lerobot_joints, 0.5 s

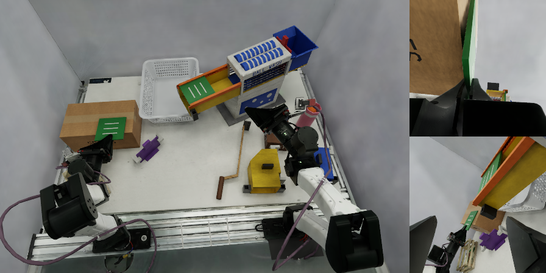R joints 5 59 26 44 -26 65, 324 -175 283, 85 50 17, 38 -35 -85, 83. L joints 25 86 12 70 26 -88, 349 351 137, 100 -1 -7, 7 0 100, 5. Camera -141 10 932, 51 -3 -86, -7 -100 -1
{"right_j1.pos": 4.6, "right_j2.pos": 58.9, "right_j3.pos": 25.6, "right_j4.pos": 44.1, "right_j5.pos": -25.8, "right_j6.pos": 65.2, "right_grip.pos": 99, "left_j1.pos": 24.9, "left_j2.pos": 86.5, "left_j3.pos": 11.5, "left_j4.pos": 70.4, "left_j5.pos": 26.2, "left_j6.pos": -88.3, "left_grip.pos": 6}

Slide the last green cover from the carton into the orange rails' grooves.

{"right_j1.pos": 4.6, "right_j2.pos": 58.9, "right_j3.pos": 25.6, "right_j4.pos": 44.1, "right_j5.pos": -25.8, "right_j6.pos": 65.2, "right_grip.pos": 100, "left_j1.pos": 24.5, "left_j2.pos": 70.1, "left_j3.pos": 21.2, "left_j4.pos": 45.3, "left_j5.pos": 28.1, "left_j6.pos": -89.0, "left_grip.pos": 0}
